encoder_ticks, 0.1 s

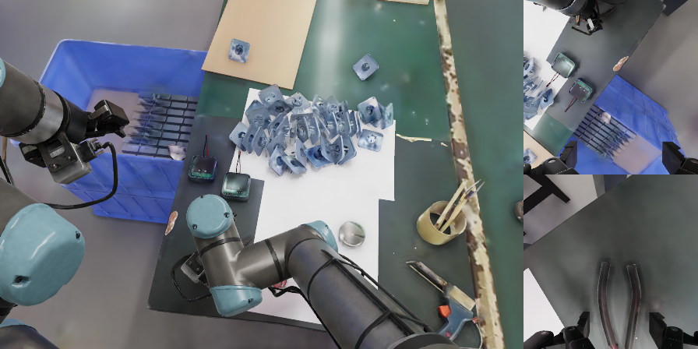R joints 119 -76 127 -141 -90 62, 320 77 19, 0 0 -100, 54 84 0, 65. L joints 68 -117 113 -103 -81 -57, 409 286 363, 32 5 -94, -58 80 -16, 88. Camera 126 -41 902, 44 7 -89, 15 -99 0
3407,1178,3496,448,1025,2757,65,2826,719,3330,879,1127,1395,88

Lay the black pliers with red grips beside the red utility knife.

3408,1184,3498,440,1027,2758,66,2826,719,3330,879,1127,1395,88
